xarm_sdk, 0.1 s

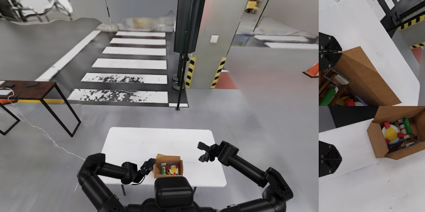R 402 -284 227, 10 29 -95, 95 -33 0, 0. L 413 99 149, 71 -37 -60, -61 -76 -24, 5. Camera -52 58 1299, 70 1 -71, 3 -100 2
right.set_servo_cartesian([401.7, -284.0, 227.5, 179.7, -17.8, 71.1])
right.set_gripper_position(0)
left.set_servo_cartesian([413.0, 99.2, 148.7, -157.7, -49.8, -56.1])
left.set_gripper_position(38)

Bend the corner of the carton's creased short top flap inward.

right.set_servo_cartesian([401.6, -283.7, 227.4, 179.7, -17.8, 71.1])
left.set_servo_cartesian([411.1, 97.5, 148.4, -147.7, -45.1, -69.0])
left.set_gripper_position(33)
